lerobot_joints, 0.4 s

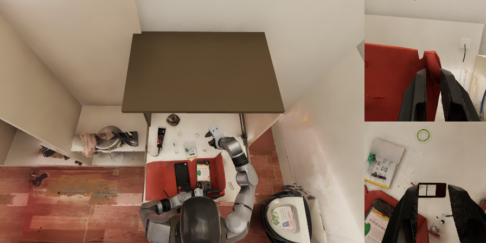R joints -80 -38 34 29 49 81 19, 391 -104 102, 38 31 -87, 54 -84 -6, 30. L joints -27 26 -76 3 -33 -37 -15, 134 -123 108, 10 -95 29, -99 -8 8, 12. Camera 56 59 1055, 43 -1 -90, -1 -100 1
{"right_j1.pos": -79.6, "right_j2.pos": -38.1, "right_j3.pos": 34.5, "right_j4.pos": 29.2, "right_j5.pos": 49.0, "right_j6.pos": 80.6, "right_j7.pos": 18.7, "right_grip.pos": 36, "left_j1.pos": -26.9, "left_j2.pos": 26.2, "left_j3.pos": -75.5, "left_j4.pos": 3.1, "left_j5.pos": -32.6, "left_j6.pos": -37.1, "left_j7.pos": -15.5, "left_grip.pos": 14}

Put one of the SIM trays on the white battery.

{"right_j1.pos": -81.6, "right_j2.pos": -22.8, "right_j3.pos": 21.2, "right_j4.pos": 33.6, "right_j5.pos": 50.2, "right_j6.pos": 87.8, "right_j7.pos": -2.6, "right_grip.pos": 33, "left_j1.pos": -27.0, "left_j2.pos": 26.6, "left_j3.pos": -75.9, "left_j4.pos": 3.5, "left_j5.pos": -32.3, "left_j6.pos": -36.5, "left_j7.pos": -15.6, "left_grip.pos": 0}
